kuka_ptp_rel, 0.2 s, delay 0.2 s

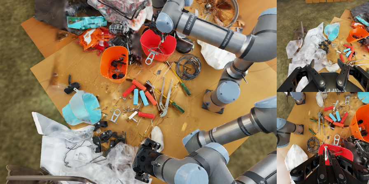R joints -97 -96 -84 -105 96 -101, 448 -382 315, -25 14 -96, 97 6 -24, 14. L joints -45 -53 -111 -85 70 43, 375 270 434, 49 0 -87, -4 -100 -2, 88. Camera 380 249 1213, 10 -29 -95, -95 -32 0

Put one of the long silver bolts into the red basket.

R: PTP_REL {A1 -1.56, A2 -2.91, A3 -5.58, A4 11.40, A5 1.19, A6 2.22}
R: GRIP(0.0)
L: GRIP(87.6)
